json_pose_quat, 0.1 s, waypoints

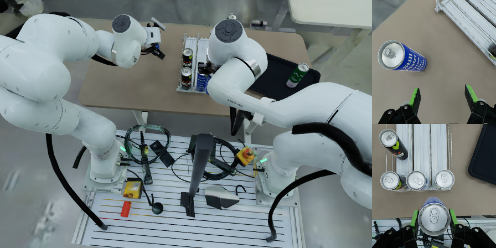R 263 -61 212, 35 -1 -94, -1 -100 0, 54. L 476 229 99, 47 -17 -86, -55 -82 -14, 84. Camera -305 16 907, 43 3 -90, 8 -100 1
{"right": {"position": [0.263, -0.061, 0.212], "rotation": [0.003, 0.984, -0.004, 0.176], "gripper": 0.054}, "left": {"position": [0.476, 0.229, 0.099], "rotation": [0.007, 0.919, -0.297, 0.260], "gripper": 0.084}}

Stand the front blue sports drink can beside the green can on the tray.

{"right": {"position": [0.265, -0.110, 0.213], "rotation": [0.004, 0.985, -0.003, 0.175], "gripper": 0.013}}
